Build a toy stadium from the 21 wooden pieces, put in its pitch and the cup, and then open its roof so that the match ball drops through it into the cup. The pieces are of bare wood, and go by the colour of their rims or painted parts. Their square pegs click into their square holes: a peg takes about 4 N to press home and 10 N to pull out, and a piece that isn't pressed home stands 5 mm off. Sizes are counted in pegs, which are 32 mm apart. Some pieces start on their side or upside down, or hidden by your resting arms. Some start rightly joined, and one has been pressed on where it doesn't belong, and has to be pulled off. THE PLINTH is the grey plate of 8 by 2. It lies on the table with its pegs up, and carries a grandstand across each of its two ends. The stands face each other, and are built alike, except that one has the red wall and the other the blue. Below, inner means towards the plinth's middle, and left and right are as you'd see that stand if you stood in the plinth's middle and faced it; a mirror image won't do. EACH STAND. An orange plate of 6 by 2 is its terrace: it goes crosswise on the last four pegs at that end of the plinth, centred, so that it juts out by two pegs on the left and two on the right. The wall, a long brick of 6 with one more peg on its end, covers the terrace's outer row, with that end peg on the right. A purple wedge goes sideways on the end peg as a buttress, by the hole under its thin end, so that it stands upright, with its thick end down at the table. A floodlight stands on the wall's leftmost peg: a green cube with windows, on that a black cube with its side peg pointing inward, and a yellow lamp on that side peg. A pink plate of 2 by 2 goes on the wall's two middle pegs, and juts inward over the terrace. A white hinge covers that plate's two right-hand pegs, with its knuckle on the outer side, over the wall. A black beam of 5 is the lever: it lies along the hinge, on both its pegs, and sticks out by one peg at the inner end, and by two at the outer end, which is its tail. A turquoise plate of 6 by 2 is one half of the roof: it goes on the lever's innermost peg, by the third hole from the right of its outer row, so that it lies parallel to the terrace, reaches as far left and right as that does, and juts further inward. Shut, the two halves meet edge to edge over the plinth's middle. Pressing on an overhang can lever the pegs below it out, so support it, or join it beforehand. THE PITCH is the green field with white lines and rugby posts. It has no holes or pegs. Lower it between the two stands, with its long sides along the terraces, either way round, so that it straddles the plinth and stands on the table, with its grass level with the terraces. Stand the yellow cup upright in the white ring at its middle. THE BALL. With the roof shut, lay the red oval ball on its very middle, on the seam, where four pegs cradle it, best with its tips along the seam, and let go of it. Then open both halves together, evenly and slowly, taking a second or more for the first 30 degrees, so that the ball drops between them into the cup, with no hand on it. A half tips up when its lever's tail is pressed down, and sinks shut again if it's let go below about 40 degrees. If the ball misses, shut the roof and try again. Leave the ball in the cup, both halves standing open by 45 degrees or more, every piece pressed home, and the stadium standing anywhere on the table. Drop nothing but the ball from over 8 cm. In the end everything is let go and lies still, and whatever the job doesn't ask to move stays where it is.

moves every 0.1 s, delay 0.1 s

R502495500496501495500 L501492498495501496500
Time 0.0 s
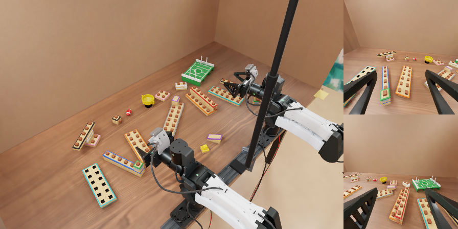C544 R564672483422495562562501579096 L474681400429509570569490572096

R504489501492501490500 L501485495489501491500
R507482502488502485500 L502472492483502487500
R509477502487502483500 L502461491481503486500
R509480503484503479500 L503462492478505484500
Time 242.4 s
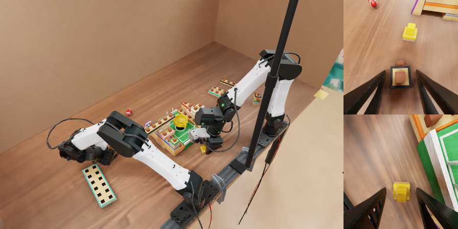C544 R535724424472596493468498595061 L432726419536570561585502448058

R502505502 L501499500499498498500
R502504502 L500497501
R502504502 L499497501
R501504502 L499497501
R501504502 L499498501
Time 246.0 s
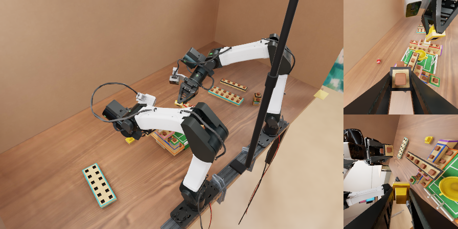C544 R503672442441546433507585553031 L477674428525547585593513465031

R449478485482497501490 L517504496501499492490
R469495472487497497490 L508505497500500494490
R483506463490497495490 L507507497499500495490
R496505475493498495490 L506506498499500496490
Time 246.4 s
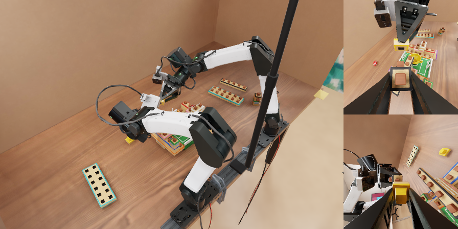C544 R487669438440533427503592539031 L481674427527544586594510466031

R501506489495500494490 L506506498499500496490
R501504500497501497490 L505504498
R500502502 L503502499
R500501502 L502501499
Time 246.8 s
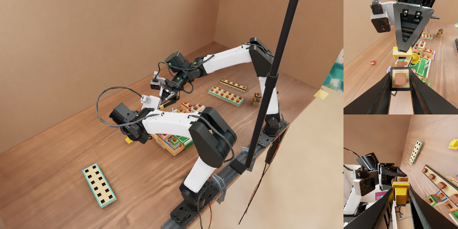C544 R486670433442532425506593535031 L482675427528543586594506466031

R500500502
R500500502
hold
hold
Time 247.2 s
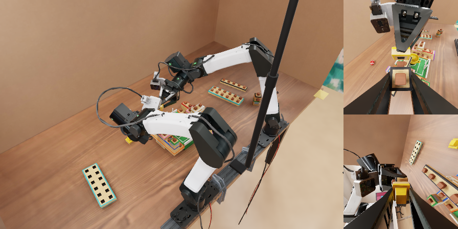C544 R486670433442532425507594535031 L483675427528543586594506466031

R499501498501500500490
R498502495502501499490
R497503494
R496503493503502499490
R497503494
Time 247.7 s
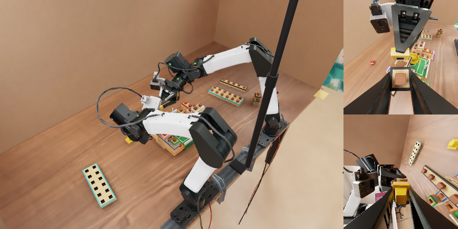C544 R486670433441533426507593535031 L483675427528543586594506466031

R498502496
R498501498
R499501498
R499500498
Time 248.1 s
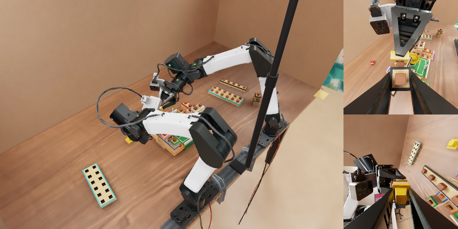C544 R485671432441534427508593537031 L483675427528543586594506466031

R499500498
R500500498
R500499498
R500499498
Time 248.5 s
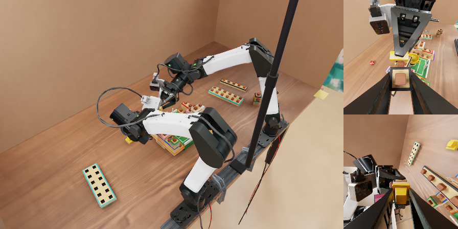C544 R485671432441535427509593537031 L483675427528543586594506466031

R500499498
R500499498
R500499498
R500499498
R500499498
R501499498
R502498502499499500490
R503497507498499500490
R503497507
R504497507497499500490
R502497506
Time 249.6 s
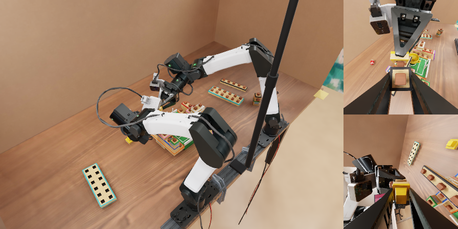C544 R485671432441535427509593537031 L483675427528543586594506466031

R502497505
R501498505
R501498505
R501498505
R501498505
R501498505
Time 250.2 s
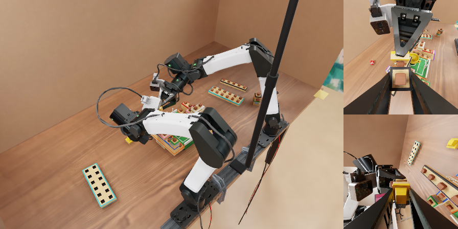C544 R485671432441534427509593536031 L483675427528543586594506466031

R501498506
R501499505
R500500504
R500500503
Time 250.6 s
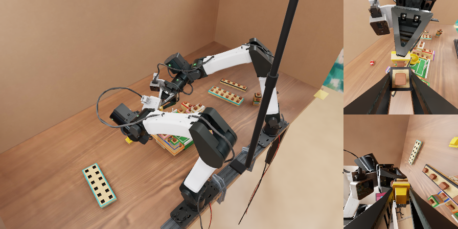C544 R486671431442533426508593535031 L483675427529543586594506466031

R500501503
R500501503
R500501502
hold
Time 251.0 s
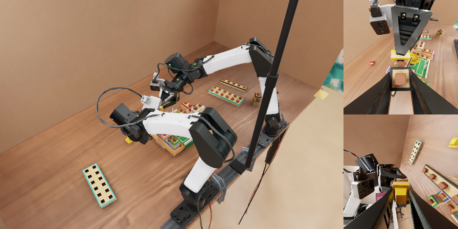C544 R486670432442533426508593535031 L483675427529543586594506466031

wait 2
R499501496
R499501491501500500490
R498502490
R498502491502500499490
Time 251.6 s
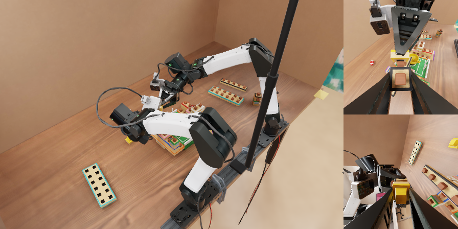C544 R486671432441533426508593535031 L483675427529543586594506466031

R499500493
R499500496
R499499497
R498498497
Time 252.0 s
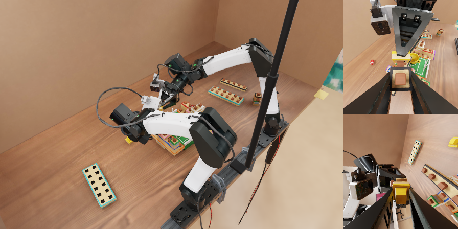C544 R486671431442533426509593535031 L482675427528544585594506466031

R498498497
R498498497
R498498497
R498498497
R498497497
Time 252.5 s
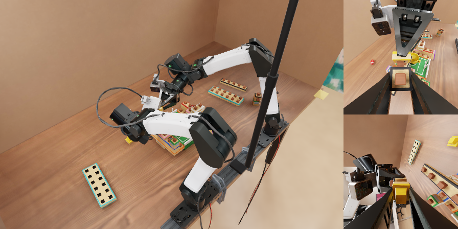C544 R486672432442534426510593535031 L482675427528544585594506466031

R498496497
R498496497
R498497497
R499498497
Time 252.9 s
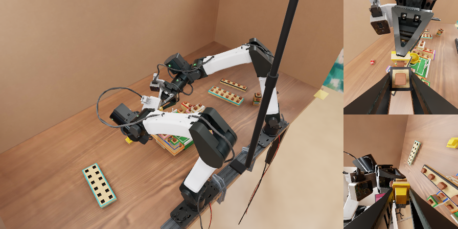C544 R485671431441534427509593536031 L483675427528544585594506466031

hold
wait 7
R502504490498499499490 L502494503503502501490
R504509478497497498490 L505487505506504501490
R507513472499496496490 L508481508509506501490
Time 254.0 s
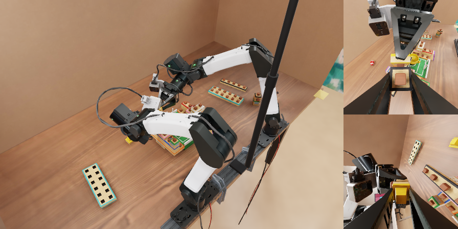C544 R485671430441534426508593536031 L483675427528543586594506466031

R511516466500494492490 L511476510512509501490
R513517465500494492490 L512473511513509501490
R513517462500494492490 L513470512514510501490
R513518464497493492490 L513471511514510500490
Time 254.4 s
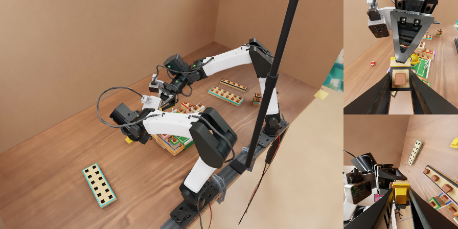C544 R485671429441534427508593537031 L483674427529542586593508465031

R513519466494491492490 L513472510513510500490
R514520465491489491490 L514472510513510500490
R514520465488487492490 L513472510513509500490
R514520464491490492490 L513473510513509500490
